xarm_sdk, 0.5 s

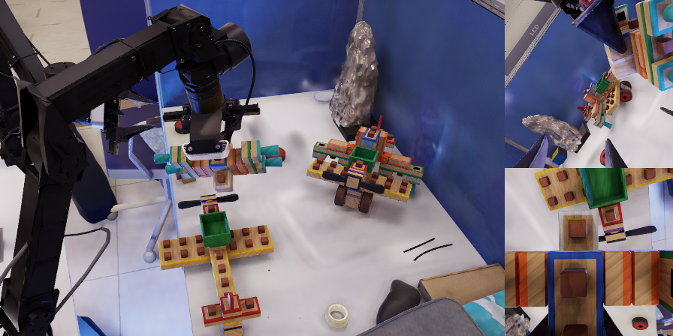R 388 -148 231, 20 9 -97, -88 46 -14, 31. L 297 -7 235, 84 -54 4, -29 -53 -80, 44. Camera 161 -819 740, 31 71 -63, 92 -40 0
right.set_servo_cartesian([387.8, -147.9, 231.2, -172.0, 10.1, -116.1])
right.set_gripper_position(303)
left.set_servo_cartesian([296.9, -6.9, 234.9, -86.9, -36.9, -124.3])
left.set_gripper_position(430)

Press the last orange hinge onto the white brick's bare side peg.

right.set_servo_cartesian([362.6, -203.9, 190.4, -175.3, -6.9, -109.6])
right.set_gripper_position(0)
left.set_servo_cartesian([296.7, -7.1, 234.8, -86.9, -36.9, -124.3])
left.set_gripper_position(439)
